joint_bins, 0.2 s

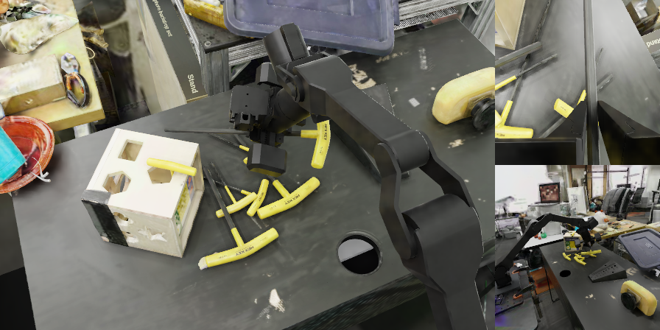R joints -2 140 121 -43 -18 -61, 582 29 88, 44 29 -85, 83 -49 27, 7. Camera 95 264 783, 51 -24 -83, -42 -91 0

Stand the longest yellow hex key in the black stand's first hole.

122 120 125 127 133 97 0
